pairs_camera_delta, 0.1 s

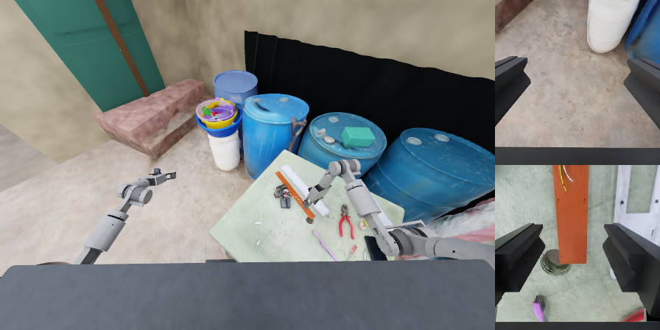R 366 232 936, 0 63 77, 89 -35 28, 51. L -484 54 974, 0 -14 99, 100 -4 -1, 74. Base. Camera 937, -1 -64 -77

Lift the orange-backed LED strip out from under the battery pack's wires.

R: position x=-1 y=+5 z=+3 grip=+3 | L: position x=+0 y=+0 z=+0 | base forward=+0 left=+0 turn_left=+0.0
